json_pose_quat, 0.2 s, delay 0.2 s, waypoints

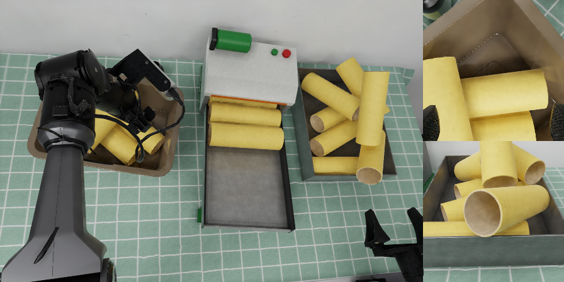R 178 -296 145, 96 -4 -28, -3 -100 2, 100. L 422 246 171, 26 -27 -93, -75 -66 -2, 74. Camera 156 206 733, 31 -19 -93, -7 -98 17
{"right": {"position": [0.178, -0.296, 0.145], "rotation": [0.018, 0.801, -0.008, 0.598], "gripper": 0.100}, "left": {"position": [0.422, 0.246, 0.171], "rotation": [0.069, 0.892, -0.409, 0.177], "gripper": 0.074}}

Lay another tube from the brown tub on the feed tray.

{"right": {"position": [0.178, -0.297, 0.145]}, "left": {"position": [0.431, 0.280, 0.167], "rotation": [0.057, 0.918, -0.353, 0.172]}}
